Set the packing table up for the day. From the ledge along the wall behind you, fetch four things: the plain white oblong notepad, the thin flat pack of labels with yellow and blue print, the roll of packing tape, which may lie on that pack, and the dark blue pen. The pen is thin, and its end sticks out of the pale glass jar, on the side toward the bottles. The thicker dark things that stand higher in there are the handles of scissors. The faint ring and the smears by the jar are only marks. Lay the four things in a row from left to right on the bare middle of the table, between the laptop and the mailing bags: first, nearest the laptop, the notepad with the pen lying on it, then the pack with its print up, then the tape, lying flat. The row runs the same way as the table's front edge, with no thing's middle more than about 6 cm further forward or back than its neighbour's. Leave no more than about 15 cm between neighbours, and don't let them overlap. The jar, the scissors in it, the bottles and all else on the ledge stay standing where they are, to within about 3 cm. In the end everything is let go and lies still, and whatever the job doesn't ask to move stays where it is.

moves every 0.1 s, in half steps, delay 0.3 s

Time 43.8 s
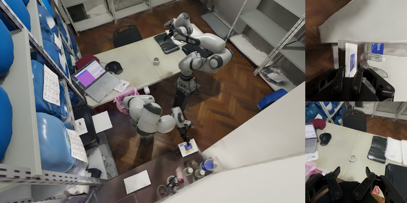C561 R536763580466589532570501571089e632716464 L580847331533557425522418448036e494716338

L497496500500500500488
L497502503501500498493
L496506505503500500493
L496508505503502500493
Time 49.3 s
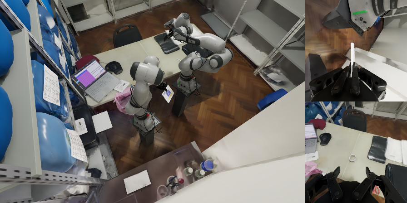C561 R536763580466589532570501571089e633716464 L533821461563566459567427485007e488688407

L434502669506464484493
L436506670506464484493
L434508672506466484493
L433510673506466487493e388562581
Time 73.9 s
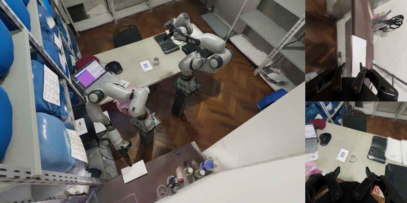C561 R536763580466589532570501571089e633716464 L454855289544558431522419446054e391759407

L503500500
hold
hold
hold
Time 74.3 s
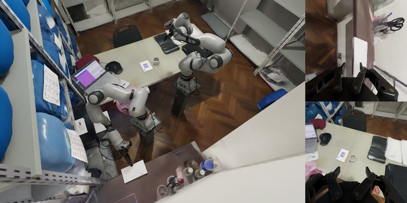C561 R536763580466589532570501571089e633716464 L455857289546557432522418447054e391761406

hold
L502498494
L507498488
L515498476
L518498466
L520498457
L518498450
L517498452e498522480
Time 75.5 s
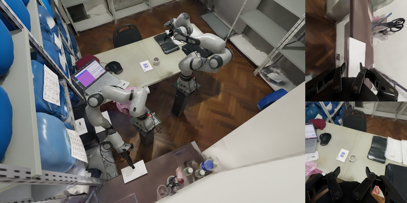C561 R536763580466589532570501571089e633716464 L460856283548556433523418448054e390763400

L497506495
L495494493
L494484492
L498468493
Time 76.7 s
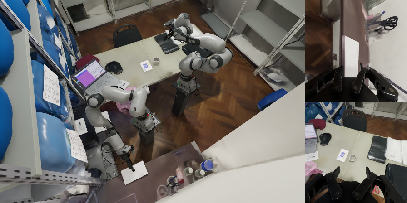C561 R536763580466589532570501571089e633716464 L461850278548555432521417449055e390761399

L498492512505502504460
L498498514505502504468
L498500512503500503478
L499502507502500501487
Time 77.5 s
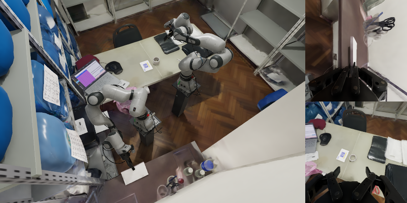C561 R536763580466589532570501571089e633716464 L462847279547555432521417448010e391758401

L497514503
L497514503
L497514503
L496502505
L496488505
L494462508
L492434509
L494428508
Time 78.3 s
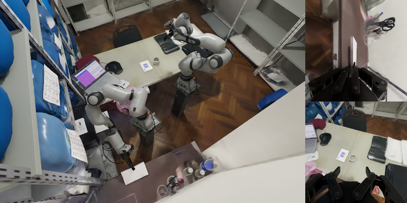C561 R536763580466589532570501571089e633716464 L462847279547556432522418448010e391758401

L496426505
L503434500
L511442493495500493491
L515448489492500491491
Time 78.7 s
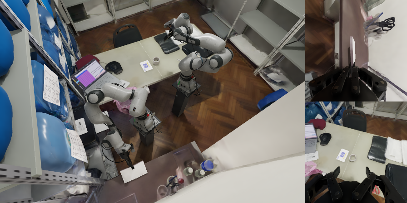C561 R536763580466589532570501571089e633716464 L460844281545559433524420445009e392751401

L516452484492500488491
L514452483492500488491
L514452480492500488491
L513458482491500489491
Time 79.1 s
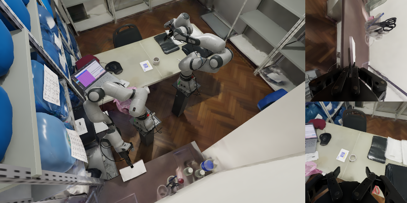C561 R536763580466589532570501571089e633716464 L459842283544562435526422444009e394744401

L509470486494500492491
L504484493495500496491
L503494497
hold
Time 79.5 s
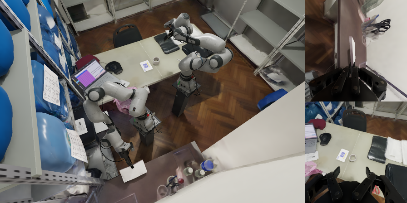C561 R536763580466589532570501571089e633716464 L460837281546559433523420445009e394744402

hold
hold
hold
hold
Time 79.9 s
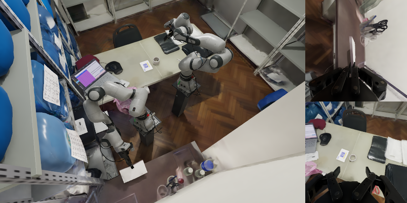C561 R536763580466589532570501571089e633716464 L460836281546557432522419446009e394744402

L498504499
L497504500
L497504500
L496504499
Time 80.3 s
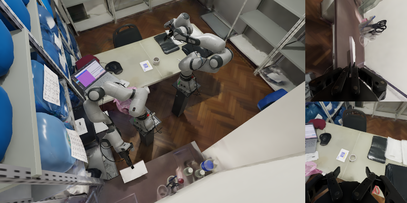C561 R536763580466589532570501571089e633716464 L461835280547557432521418446009e393745402

L496504499
L496502499
L497502497
hold
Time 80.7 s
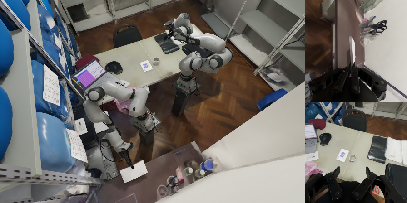C561 R536763580466589532570501571089e633716464 L461835281547557432522418447009e393745402

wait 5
L512498505
L522496505503498500491
L552486515506496500491e506476490
L579478524510494501491
L620468538517490501491
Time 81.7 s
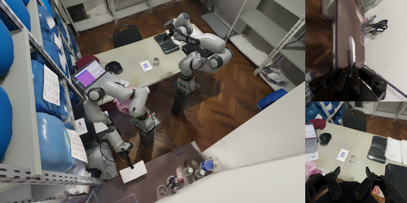C561 R536763580466589532570501571089e633716464 L460836280546557432522418447009e393745402

L645464551524488502491
L669464566529486506491e541398445
L680466578533486507491e550388435
L685474587534484510491
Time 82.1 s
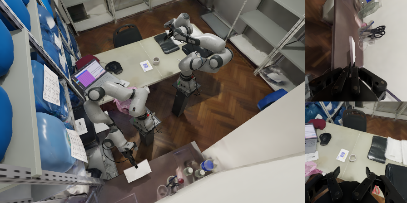C561 R536763580466589532570501571089e633716464 L472832282549557435524419447009e394743400

L684482594534484510491
L682492597531484513491
L680496596530484514491
L679500598526484516491
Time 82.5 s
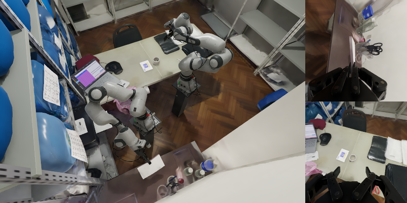C561 R536763580466589532570501571089e633716464 L496825288554563444529424442009e397734393

L676502598520484517491
L672504603516484518491
L670506608513484519491e604456370
L661508619510484522491
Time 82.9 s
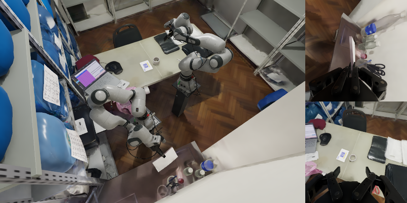C561 R536763580466589532570501571089e633716464 L528821302555572459541434437009e405726376

L653510628508486522491
L638512637504486524491
L626514642498488524491
L607516655495490525491
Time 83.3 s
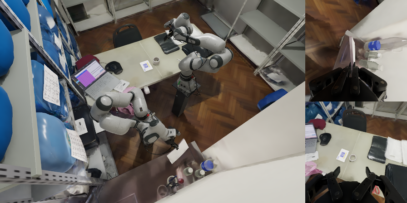C561 R536763580466589532570501571089e633716464 L551820316554578468551440439009e415723359

L594516662492492525491
L573514671489494522491
L557512675486494520491
L533508679482496516491
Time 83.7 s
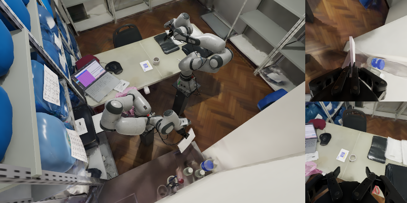C561 R536763580466589532570501571089e633716464 L574821343548584474564447445009e438717343

L516506680480498515491
L493502679475498511491
L473500678472498508491
L451500673471496504491
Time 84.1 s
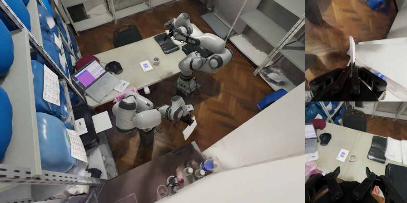C561 R536763580466589532570501571089e633716464 L584821372543586473572450452009e462709342

L434502669470494501491
L415506661470490498491
L403508653470486498491
L392508647473482495491
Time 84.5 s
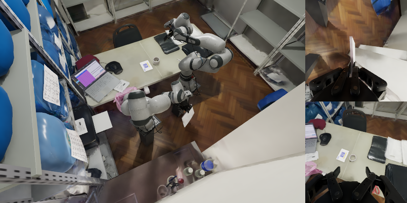C561 R536763580466589532570501571089e633716464 L581819402542585468576448462009e480701352

L388508643474480494491
L384510638476476491491
L383510637479474488491
L383512634483470486491
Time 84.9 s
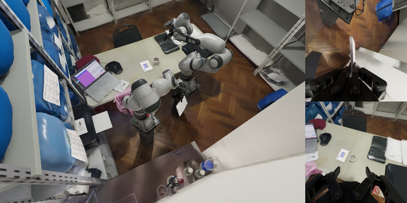C561 R536763580466589532570501571089e633716464 L567819430547581465580444476009e490693368

L384512635486470486491
L387512638490468484491
L389514642496468483491
L388520646500466484491
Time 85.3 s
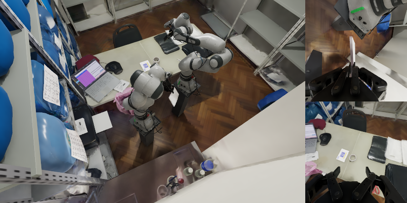C561 R536763580466589532570501571089e633716464 L548819454556577470580440495009e490689386

L385526646503466484491
L382530647506468484491
L381534645508468484491
L378538643508470484491
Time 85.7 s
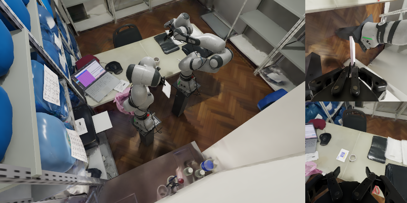C561 R536763580466589532570501571089e633716464 L532819474565574481576436510009e485687400

L375540643511470483491
L370544639513472485491
L369548638514472486491
L366550635517474489491
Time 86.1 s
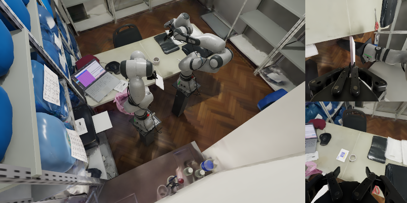C561 R536763580466589532570501571089e633716464 L512821497571570500568431522009e474688414

L364552634517474489491
L360554630519476490491
L357556628519476493491
L353560622521476494491
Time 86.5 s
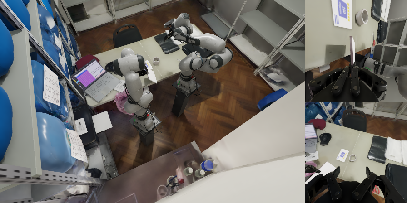C561 R536763580466589532570501571089e633716464 L489824518573566518561426528009e461692427

L353562619521478497491e395586566
L365560609520482498491e402586558
L375556599518484497491
L401550584515488497491
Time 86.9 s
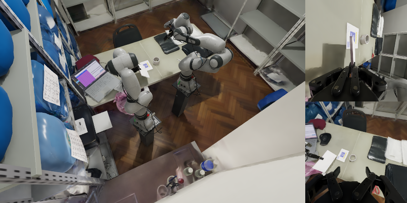C561 R536763580466589532570501571089e633716464 L463829538569562536555422530009e446701437

L421546569514490499491
L446540552511494499491
L466534537508496499491
L486528523
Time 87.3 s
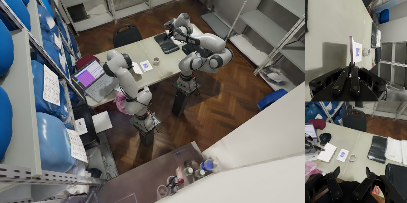C561 R536763580466589532570501571089e633716464 L444833550565559547552420529009e436709442

L497524513
L503522505
L506522502
L507522501
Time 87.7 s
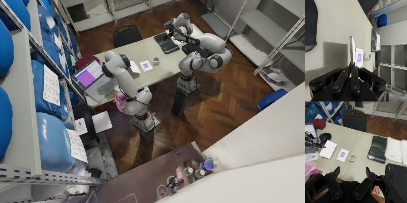C561 R536763580466589532570501571089e633716464 L436836556563558552551419528009e432714445

L507522501
L507522501
L504516501
L503508503
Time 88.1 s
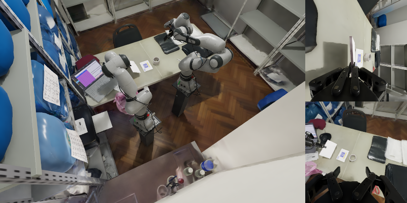C561 R536763580466589532570501571089e633716464 L436836557563557552551419527009e431715445

hold
L500496503
L502494501
L503496500
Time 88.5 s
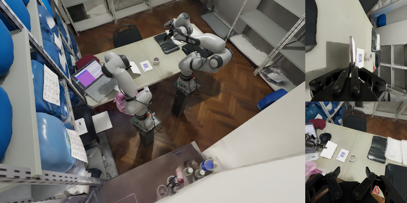C561 R536763580466589532570501571089e633716464 L437839556564557552551418527009e430717446

hold
hold
hold
hold
